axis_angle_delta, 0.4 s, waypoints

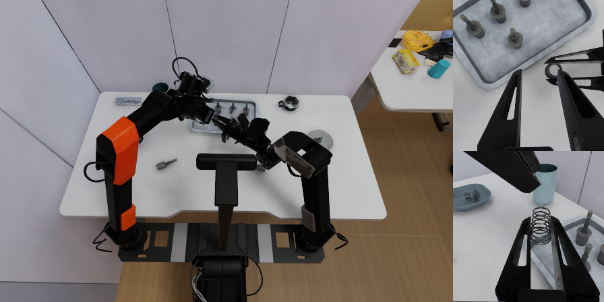R 375 24 165, 57 82 1, 82 -57 0, 17. L 376 47 207, 54 -40 -74, -60 -80 0, 30. Camera -163 -8 873, 49 -1 -87, 1 -100 2

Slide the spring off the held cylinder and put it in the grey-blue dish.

right position: 0.2 0.4 0.0; rotation: -0.17 0.04 -0.98 0.5; gripper: 0.1
left position: -0.7 -0.9 -0.1; rotation: 0.62 0.59 0.51 2.2
